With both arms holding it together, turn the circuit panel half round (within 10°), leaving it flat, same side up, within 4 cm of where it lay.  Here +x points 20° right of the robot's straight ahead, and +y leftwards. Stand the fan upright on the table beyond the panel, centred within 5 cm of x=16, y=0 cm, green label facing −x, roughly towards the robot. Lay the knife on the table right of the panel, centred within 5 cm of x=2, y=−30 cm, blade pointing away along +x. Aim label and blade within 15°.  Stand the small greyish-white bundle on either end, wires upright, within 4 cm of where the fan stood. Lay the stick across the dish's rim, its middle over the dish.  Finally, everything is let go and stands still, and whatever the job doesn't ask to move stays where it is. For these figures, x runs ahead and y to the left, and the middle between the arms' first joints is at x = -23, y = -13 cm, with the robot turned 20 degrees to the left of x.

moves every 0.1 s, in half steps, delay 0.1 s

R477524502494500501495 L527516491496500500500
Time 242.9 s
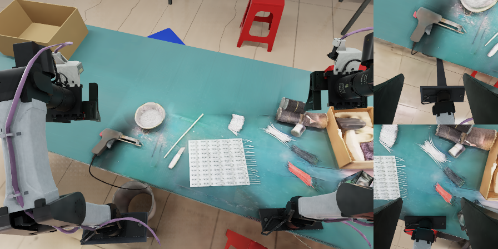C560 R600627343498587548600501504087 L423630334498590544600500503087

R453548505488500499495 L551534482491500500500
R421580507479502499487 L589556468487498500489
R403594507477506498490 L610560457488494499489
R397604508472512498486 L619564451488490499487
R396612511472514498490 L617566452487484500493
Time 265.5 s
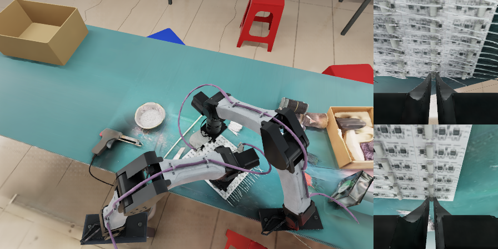C560 R533700355503600496428505570006 L528698300510599513572502430006

R530458512508530503495 L488464521503528492494
R543458510509540505495 L482464527502540490494
R554458509509550505495 L475464530502548490494
R559456502509552505495 L474460533501552488494
R559452498511554504495 L475456535502554486494
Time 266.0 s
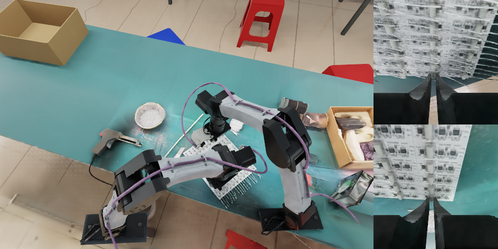C560 R538700354504600494442507581006 L524699301509599509557503418006

R558452496511554504495 L476458538502554486494
R556452493512552503495 L478458542502554486494
R556452491513552505495 L481458543503554483494
R553452485513552505495 L483458544503554483494
R552452484513552505495 L486456545503554483494
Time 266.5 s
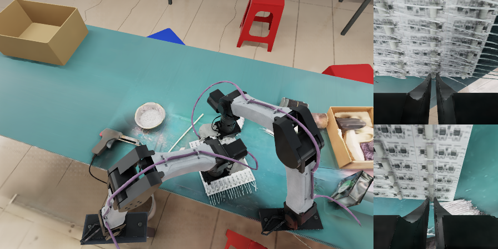C560 R549700351504600493472508596006 L518699306511599502528499404006

R549452481513552505495 L490456547503552483494
R545454478513552505495 L491456549503552483494
R543456475512552503495 L493456550503552483494
R541456471512552503495 L499456552503552483494
R539458470512552503495 L504456554503552483494
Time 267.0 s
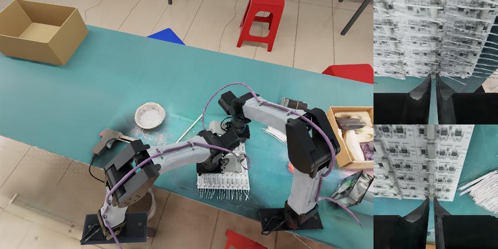C560 R558699345503600493504507600006 L514698312512599496495496400006

R539460470514552502495 L510460557505552482494
R538466468514552502495 L514466560505552482494
R534468465514554502495 L515470557503552483494
R525468479512538503495 L517470545503536483494
R518468487512530503495 L519470540503528483494
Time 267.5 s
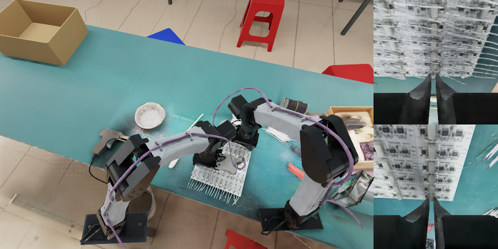C560 R564698336502600493535506593006 L512697320510599490464495407006

R515470490512526503495 L518470536501524484494
R513480496512520503495 L518480529501518484494
R508488503514512502495 L518490523503512483494
R506494508512506503495 L515494517501504484494
R507490510512504503495 L514492515501502484494
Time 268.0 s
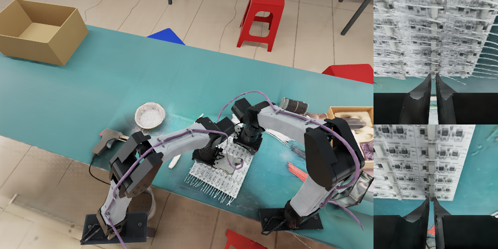C560 R566699333502600493547505588006 L513698323510599488453494412006

R506490508510504502495 L513494514500502487494
R505494506510504502495 L512498510500500487494
R505496506510502502495 L512500510500500487494
R504496505508502503495 L511500508498500487494
R504496503506502504495 L509500509498500487494
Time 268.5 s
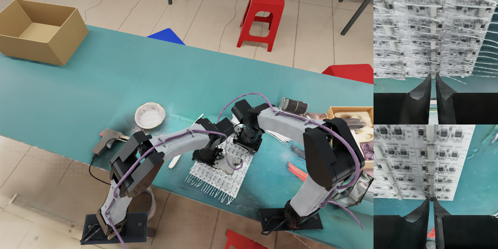C560 R567701334503600495547503588006 L513699323511599489452496412006

R504496503506502504495 L509500509498500487494
R503496501506502504495 L508500507498500487494
R503496501506502504495 L508500507498500487494
R504496503505502502495 L508500507498500487495
R503496501505502502495 L508500507498500487495
R504496503505502502495 L508500507498500487494
R505496502505502502495 L508500507498500487494
R505496502505502502495 L508500507498500487494
R504496503505502502514 L508498507498500487514
R504494503505502502500 L508498507498500487500
R504492503505502502506 L508494507498500487506
R504488505506502504500 L504492505497500490500
R504482505505502502517 L503486501496502491517
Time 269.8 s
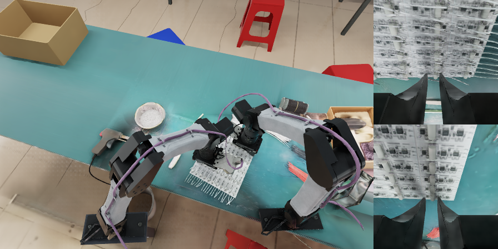C560 R567701333503600496547503588016 L514699324512599491452498412016

R502476504506502504519 L503480501496502493518
R503468505506502504512 L504468500496502493511
R501458506506502504500 L506458499496502491500
R499442512509502505500 L513438500499502489500
R494428521512502507500 L524422504502500486500
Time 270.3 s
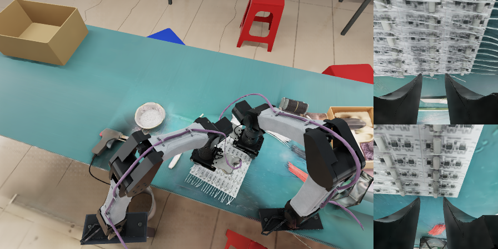C560 R568700331505600492548505588034 L512699323510599488452494412033

R471408541518502509500 L551418473516502510500
R453394554520502510500 L577420438532502533500
R452432552520502510500 L601440411537500540500
R459478540518502509500 L598464399536494538500
R477510520510502506500 L571492432531488523500
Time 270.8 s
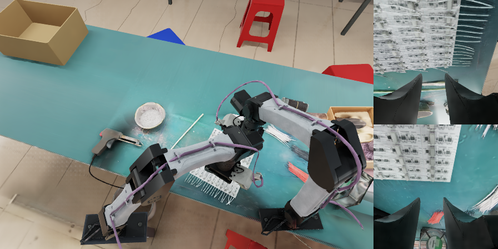C560 R564690335504600494548503588034 L523688310488599497446491416033

R485520514507502505500 L556510459526484507500
R491510504 L530518488518484500500
R493498499 L513520500512488497500
R492490502 L509506505506492495500
R491488504506502504500 L502496504503494496500
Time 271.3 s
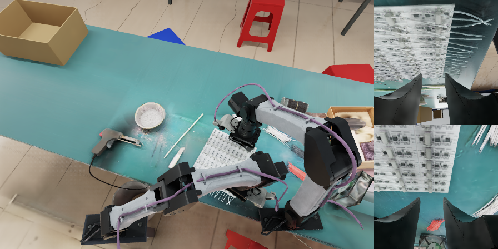C560 R563694337503600496548502588034 L531693302478597508450496413033

R491490504 L501492502503496496500
R491488504 L503492501502496495500
R494488501 L502492499
R495488503 L502488499
R496488502 L503486501
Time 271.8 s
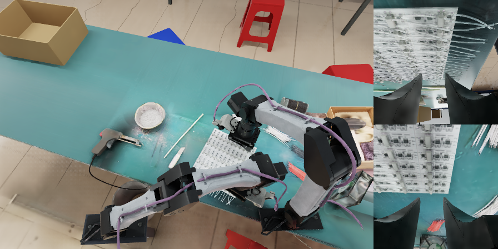C560 R562694337503600496549502587034 L531694303478597509451497413033

R497488504 L503486501
R497490504 L504486498
R498494501 L504486498
L503486501
L503486501
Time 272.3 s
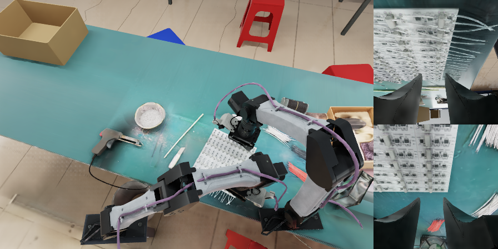C560 R562692337502600498549501587034 L531695302478597509452497412033

L502486499
L502490499
L502496499
hold
hold
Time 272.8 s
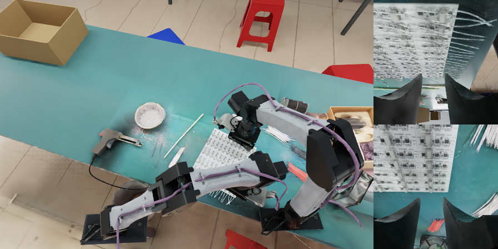C560 R562692337502600498549501587034 L531693303480597510452499412033

hold
R498508501 L494506501
R496516500500502500500 L487510502
R494526496497504499494 L479512502499502503496
R495536494496504497494 L474510502
R499544494495504498500 L479514502500504500500
R503548492494502496500 L481520502
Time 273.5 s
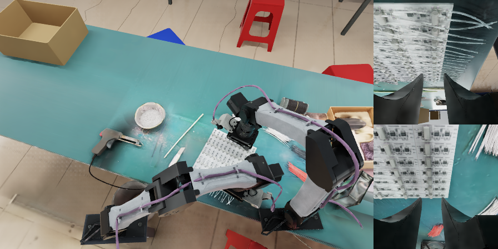C560 R560695338500600502550499587029 L528696302479597509452498412030

R505546491491502495500 L488522503
R506542490490500494500 L491522504
R505532493491500495500 L496518506
R505526493491500495500 L496516506
R505522493493500495500 L496512506
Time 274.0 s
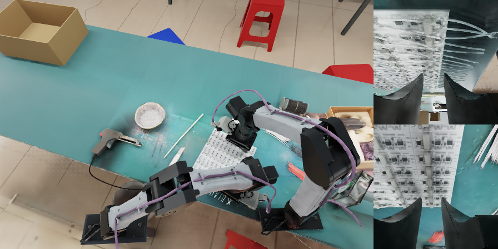C560 R560699338500600501550499587029 L527700301480598510452499412030

R505522493493500495500 L495508504
R505520493493500495500 L495506504
R505520493493500495500 L495508504
R505516496494500496500 L495508504
R504508498 L495508504
